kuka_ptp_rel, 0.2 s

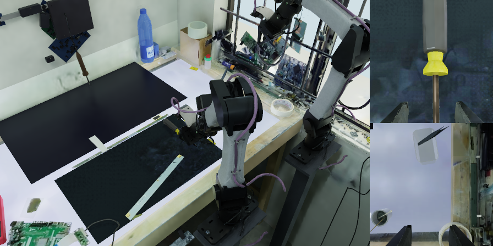R joints -10 82 97 -77 -5 -9, 314 -260 301, 47 0 -89, 0 -100 0, 27. L joints -30 94 33 10 -20 -23, 338 94 32, 68 1 -73, 1 -100 0, 33. Camera -308 659 870, 56 -49 -67, -66 -75 0

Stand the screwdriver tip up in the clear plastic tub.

R: GRIP(27.5)
L: PTP_REL {A1 0.36, A2 -8.57, A3 3.48, A4 -11.38, A5 1.14, A6 0.21}
L: GRIP(34.2)
